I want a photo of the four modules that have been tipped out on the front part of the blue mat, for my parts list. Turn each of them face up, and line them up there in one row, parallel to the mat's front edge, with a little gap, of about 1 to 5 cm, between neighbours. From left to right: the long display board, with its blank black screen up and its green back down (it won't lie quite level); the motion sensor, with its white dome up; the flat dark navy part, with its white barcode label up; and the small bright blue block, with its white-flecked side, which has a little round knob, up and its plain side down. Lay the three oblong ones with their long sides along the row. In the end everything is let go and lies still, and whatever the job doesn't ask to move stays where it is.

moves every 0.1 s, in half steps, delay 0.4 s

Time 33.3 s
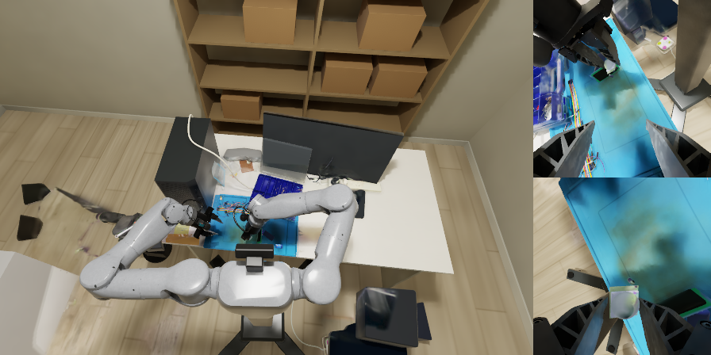C558 R472816357475596486551525582028e558719357 L440796362559580504454538419049e366728292

R496536499508462488490e432492507 L479504508519528523500
R493536497506468491490e429484503 L483502505519528523500
R497534505508472490490 L485502505519528523500
R492528501505484495490 L485502505519528525500
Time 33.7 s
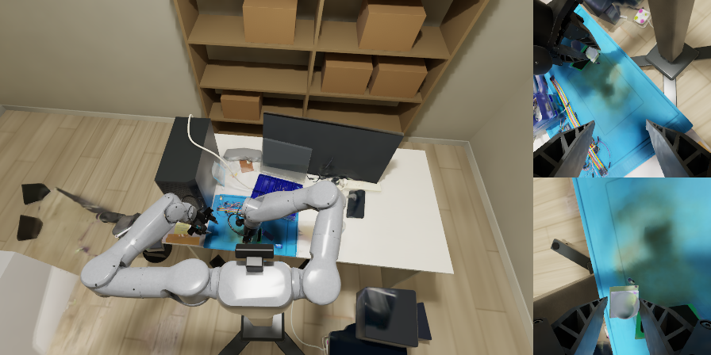C558 R473823357490598485525517595028e545717360 L432799363544590503431536438049e366728294

R492522499e463492497 L487502505517528525500
R494516499e464480494 L489500504517528523500
R495508505 L489500504516528521500
R492504501502498502514 L492498501510516512500
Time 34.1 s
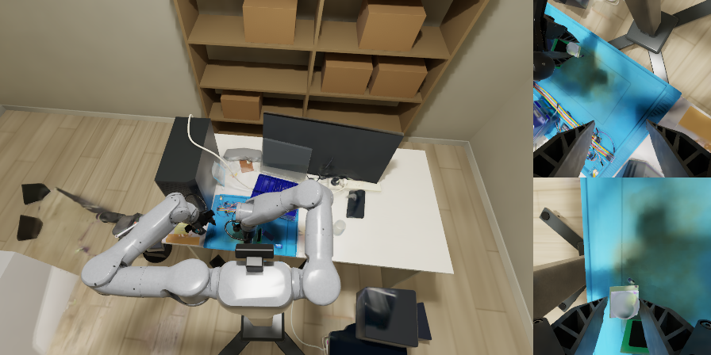C558 R473829357499599487509513599028e534715360 L428800364529595508414530458049e366728295

R494504501502498502510 L498498500503504504500
R494500501502498502509e479480494
R492494499e474472491
R494480503
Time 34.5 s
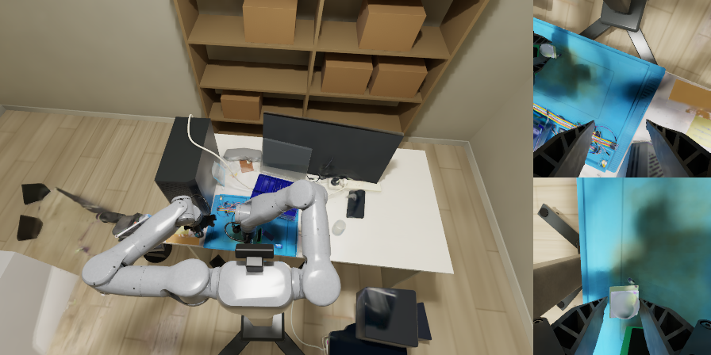C558 R473831357499599487509513599028e530713360 L427800365518597514405521475049e366728296

R494472503
R493466503
R490468502e494466489
R490472500e487466486
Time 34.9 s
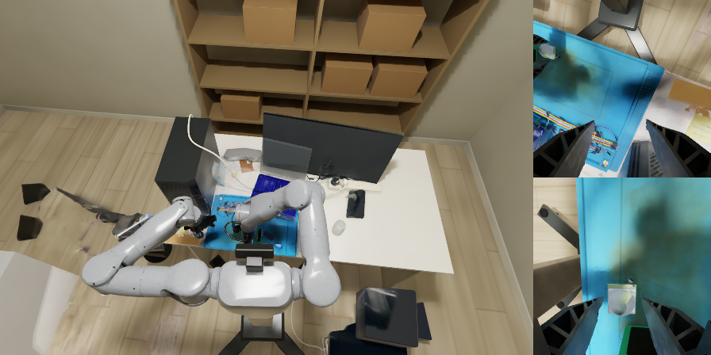C558 R473830357500599487508513599037e527708358 L426800364518597514405521476049e366728296

R494480503
R494484501
R494488499
R491488498e490484492
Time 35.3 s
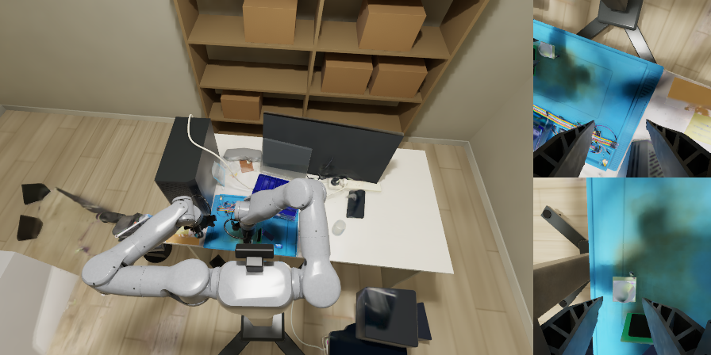C558 R473824357499599487509513599037e527704357 L426800365517597514405520476049e366728296

R491490498e488484490
R494492501
R494492499
R493494497
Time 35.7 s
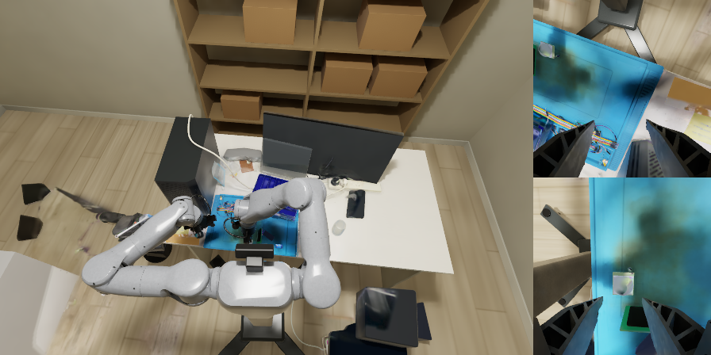C558 R473820357499599487509513599037e526699355 L426800365517597514405520476049e366728296

R491498498
R491500496e493498497
R491502498e494498499
R494502499
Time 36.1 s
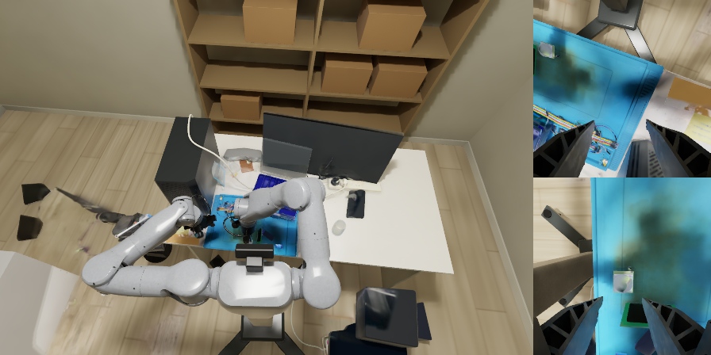C558 R473819358500599488508512599037e524696353 L426800365517597514405520476049e366728296

R493502497
R493502497
hold
hold
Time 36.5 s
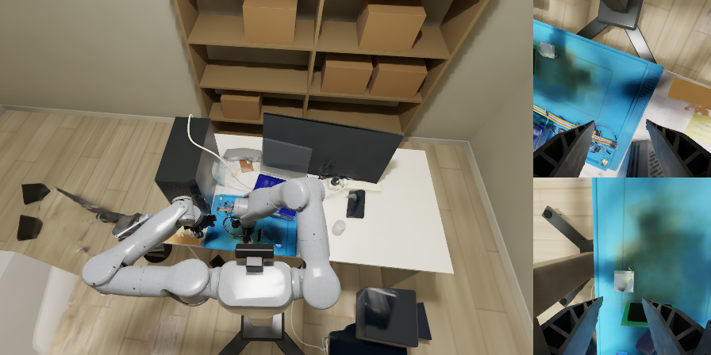C558 R473818358499599487508513599037e524696353 L426800365517597514405520476049e366728296

hold
hold
R502498502502514502513 L502490502497496494506
R506498501504526501513 L506480501494494487506
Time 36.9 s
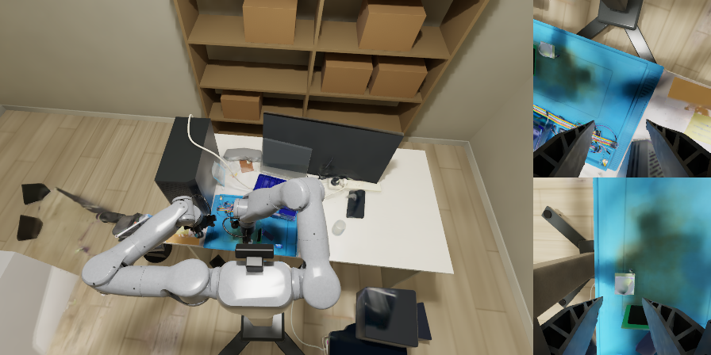C558 R472819358499599488508512599037e524696353 L426800365517597514405520476049e366728296

R511496502507534503509 L507474505492490477500
R511496504509538502500 L509474506488484470500
R513496504509538502500 L508478509486482468500
R513496506509538502500 L508482509486482468500
R515498505508540501500 L508486509484482468500
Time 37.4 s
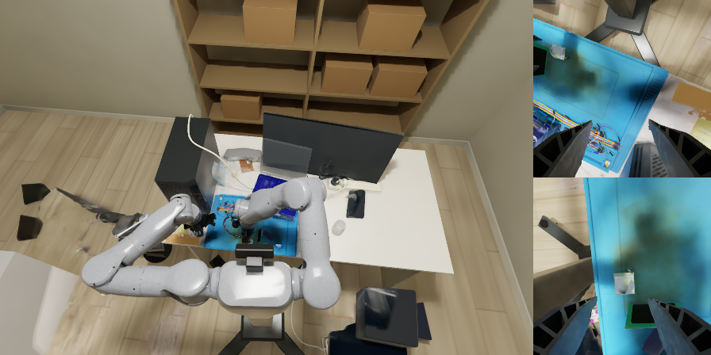C558 R473819357497599490520510597048e525695353 L428797364524596511407526473054e366728296

R515498505508540501500 L509490504484482468500
R515498503509538502500 L509494502484484468500
R515498503509538502500 L506496501484484468500
R515498503506540501500 L505500503485486476500
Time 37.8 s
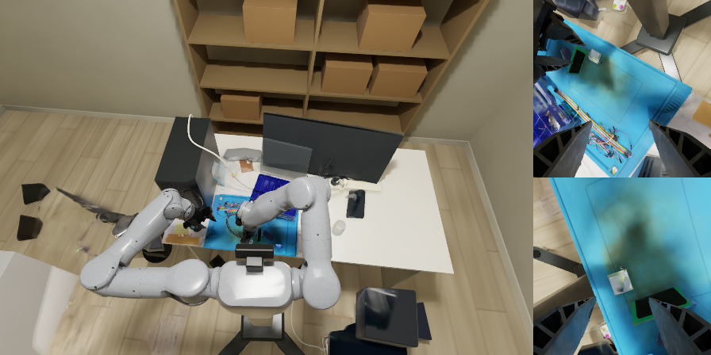C558 R474818358493600499550505587050e528693352 L431792366548588505422545457054e366728294

R513498504506540501500e528512509 L506502501488488482500
R511498504509538502500e537522515 L506502499494494489500
R507500497507540505500 L501504496
R509500496505540505500 L500504498
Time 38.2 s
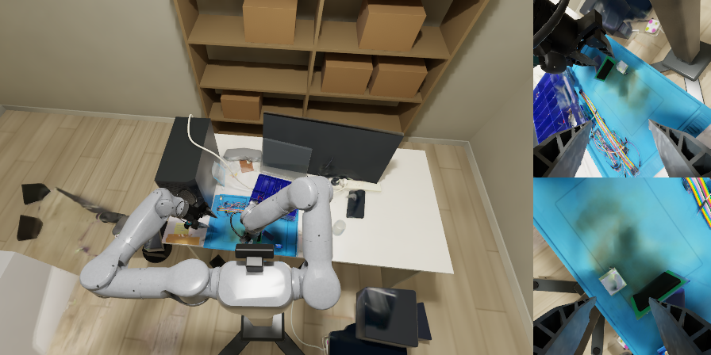C558 R477818359492599506570502572050e530692351 L433790367563577503436554445054e366728293

R510500498507538503500e538536517 L500504498
R512500500507538503500e545548522 L499504496
R507502493503540506500 L501504496
R509502496505540503500
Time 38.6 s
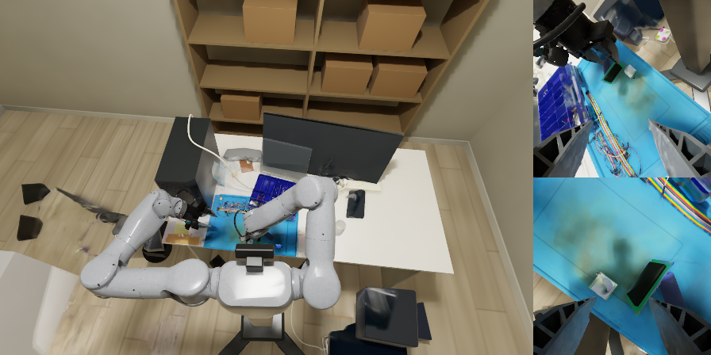C558 R479818360493599515589499545050e535696354 L434790368568573503442556441054e366728293

R508500499507538503500e525548516
R510502498507536503500e529554515
R509502494503532504500
R505502495500518502500
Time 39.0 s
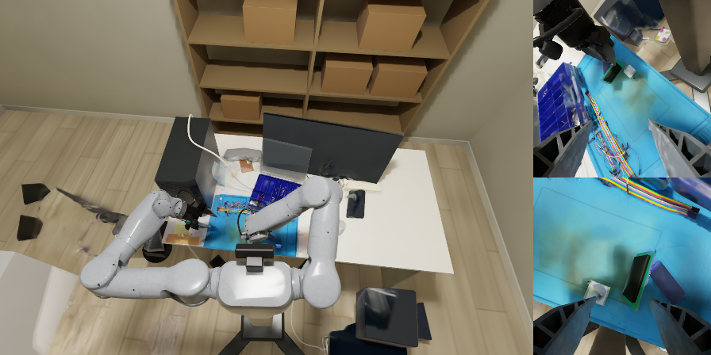C558 R481817360497597523598499518050e541702356 L434790368568573503442556441054e366728293

Re509514502
Re507510503
hold
hold
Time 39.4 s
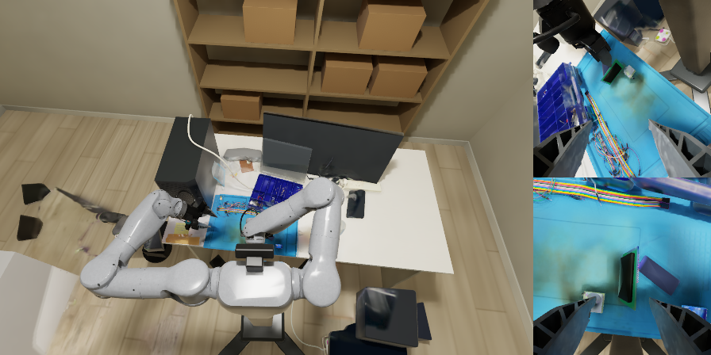C558 R483817360501596527600500499050e544708358 L434790367568573503442556441054e366728293

hold
R503514506501502514500
R506530509501504526500
R518540507497508529500e594566489
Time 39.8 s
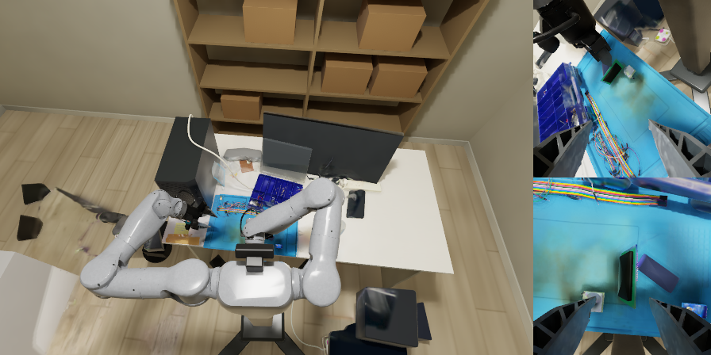C558 R483817360501596526600500497050e546711358 L434790367568573503442556441054e366728293

R516540507495508529500e598578482
R511542502495508517500
R507542505496504503500
R499532504
R496524503e506536499
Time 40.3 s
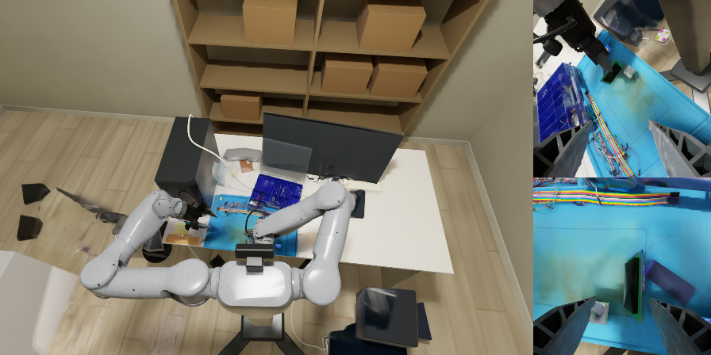C558 R483822363484595528598518496050e555717358 L434790367568573503442556441054e366728293

R496514501e511534496
R498510498
R500506500500500500460
R500504502500500500460
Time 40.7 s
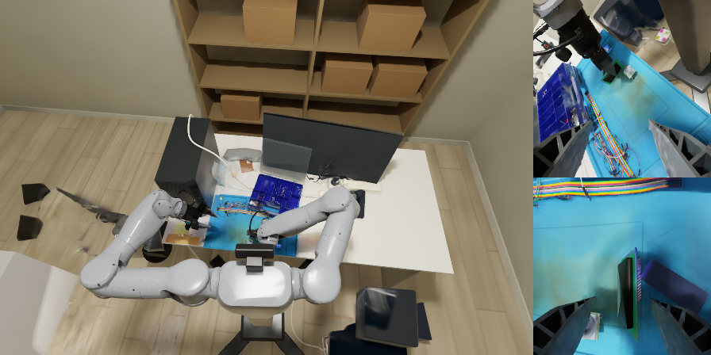C558 R483829364481594527597522494050e561725357 L434790367568573503442556441054e366728293

R500502502500500500462
R502502502500500500469
R502496500500500500469e511510496
R504490499500500500469e513508494
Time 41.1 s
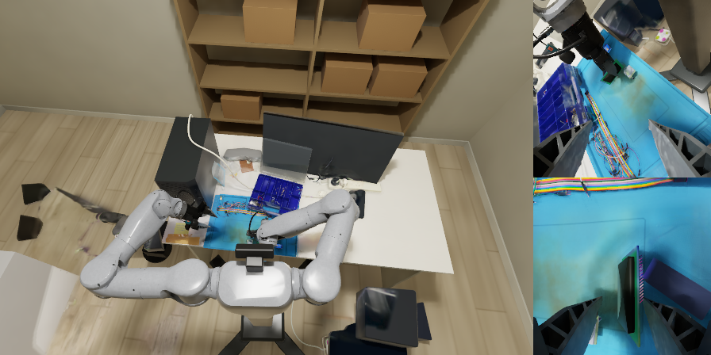C558 R483830364480594526597522493034e562728356 L434790367568573503442556441054e366728293

R501478496
R504468497
R504454499
R506446501
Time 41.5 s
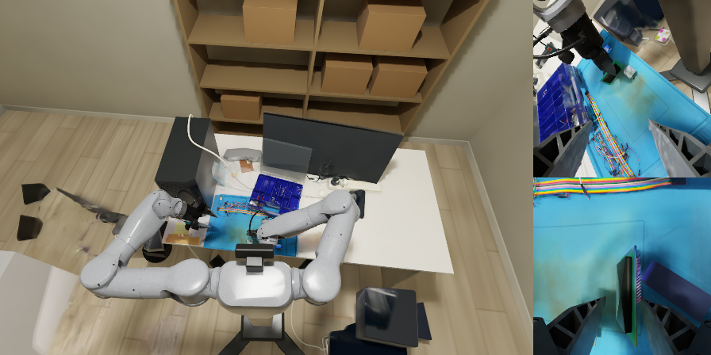C558 R483830364481594527597522493031e563729356 L434790367568573503442556441054e366728293

R503464504
R501484504e511504494
Re507510497
hold
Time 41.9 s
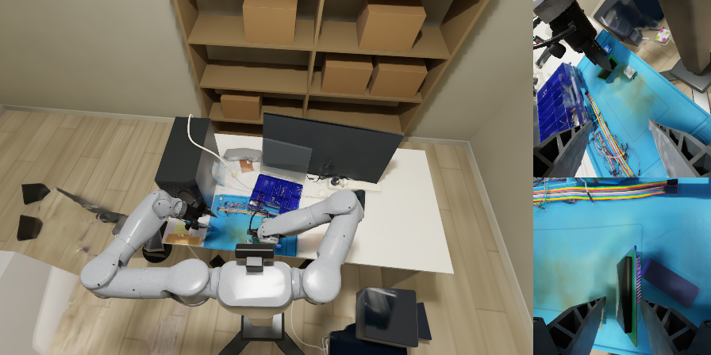C558 R484822363481595526597522493031e566726354 L434790367568573503442556441054e366728293

hold
hold
R496478499500494502490 L512500500
R492458499498488502490 L524498498
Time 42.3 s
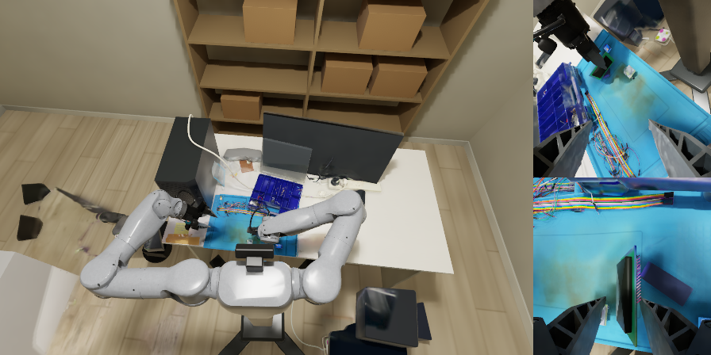C558 R484820364480594527597522493031e568725353 L434790367568573503442556441054e366728293

R487448505499480506490 L534498496
R481446506501474508490e529486482 L534500498
R478450504499472508490e527494483 L534500498
R476456502499472508490 L534500498
R476462504499474508490 L534498498
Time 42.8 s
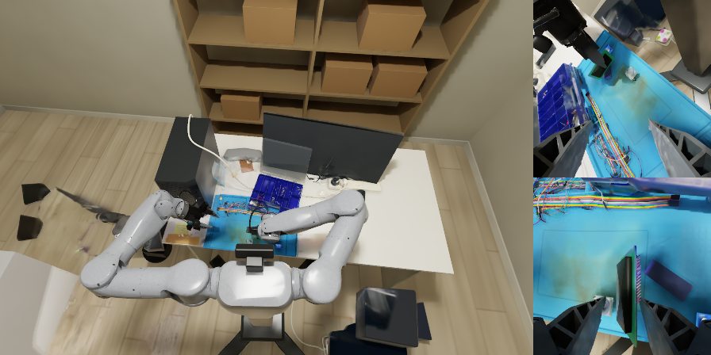C558 R483815362477594524597523500031e569723352 L437790367568573503442556440054e366728294

R477466506499474508490 L534498498
R479472506499474508490 L534498498
R481474506499474508490 L534498498
R483478505499472508490e509506494 L530498498
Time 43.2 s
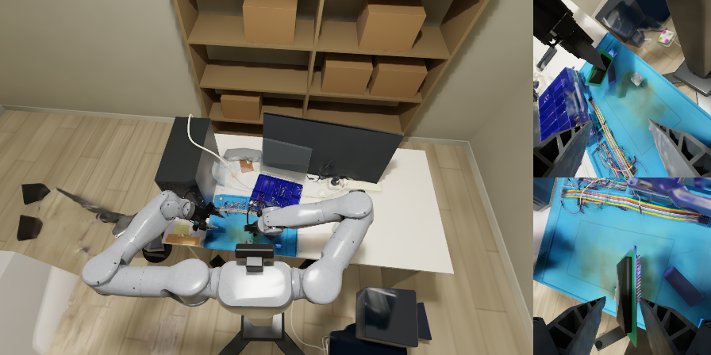C558 R478806362468593517594529520031e573721350 L443790367568573503442556440054e366728296

R483482505499472508490e507508497 L526498499
R491492504499486506490 L516498499
R493492503499486506490 L514498499
R490490502497478507490 L514500501
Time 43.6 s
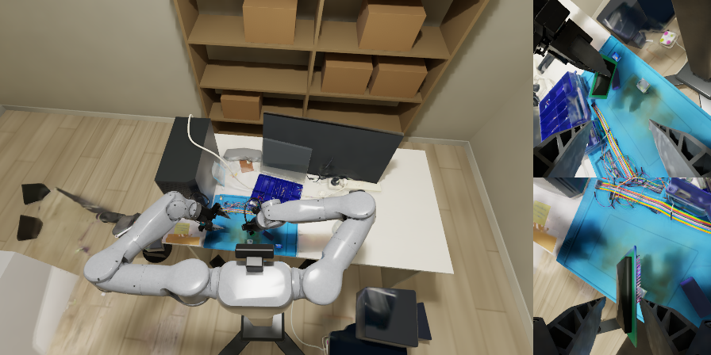C558 R474800362459591507584534541031e575719349 L450790366568573503442556440054e366729298

R493494505499486504490 L513498502
R493496505501486504490 L510498500
R489496498499480506490 L510498500
R490494502499482506490 L513498502
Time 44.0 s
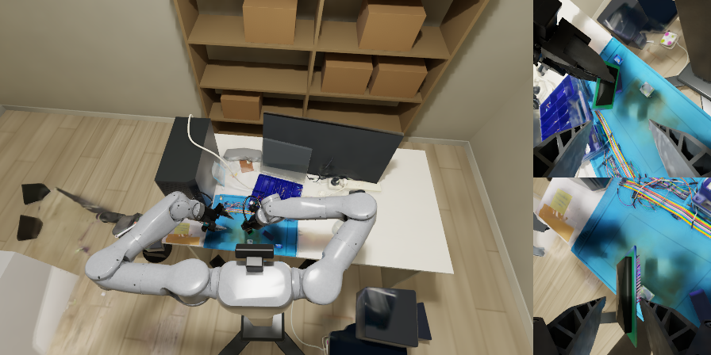C558 R472798361455589499576539553031e576720348 L453790366568573503442556441054e367729300

R490496502499486504490 L513498502
R488496500498488502490 L512498500
R490498500498492502490 L510498500
R494498501 L506498501
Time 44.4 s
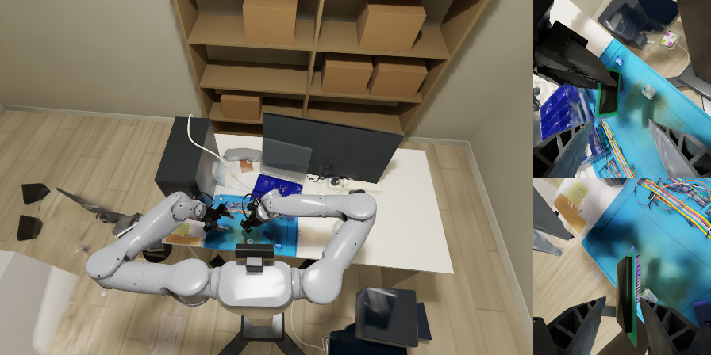C558 R470797362452587493567542561031e575721349 L455790365568573503442556440054e367729301

L504498501
L503498504
hold
hold
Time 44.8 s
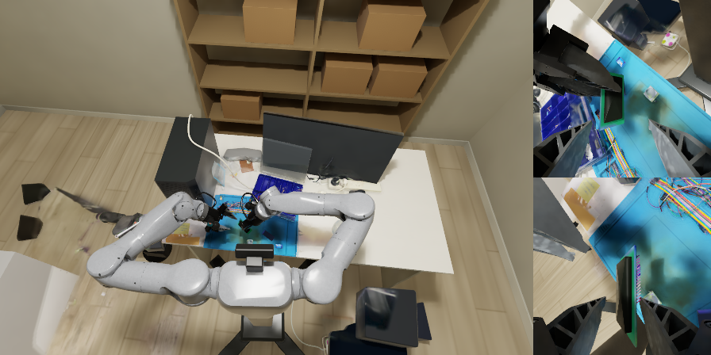C558 R469797362451587490563543564031e574721349 L456790365568573502442556441054e367730302

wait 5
L511510502502500500500
L520518507
L527524501502502498500
L527526501
L524528500502502498500
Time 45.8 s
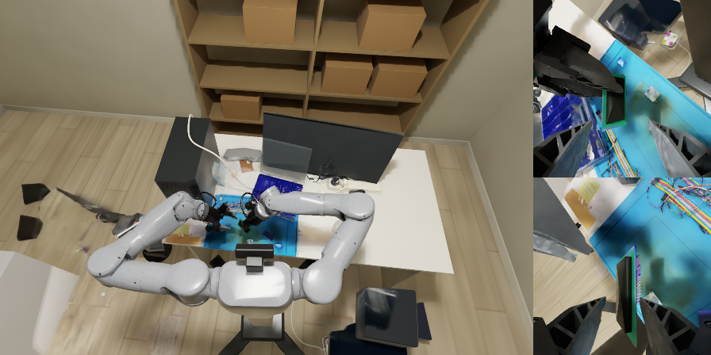C558 R469797362451587490563543564031e574721349 L457790366568573503442557441054e367730303

L524526500
L520522496
Re496486501 L516518497
Re496484501 L510512498
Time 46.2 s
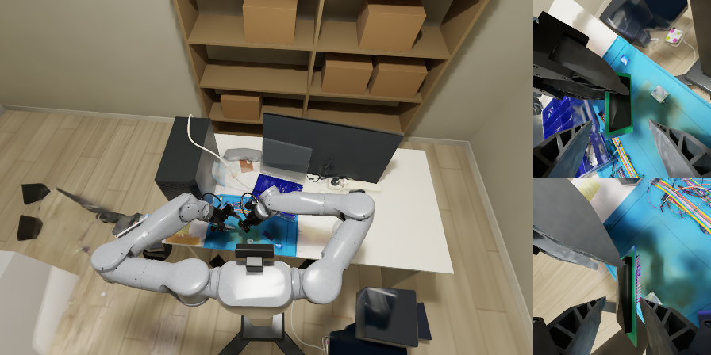C558 R469797362451587490563543564031e574721349 L462794367569572505443559443054e368731306

L506508497
L502504498500500500460
L502504498500500500460
R500500500500500500507 L502504498500500498460
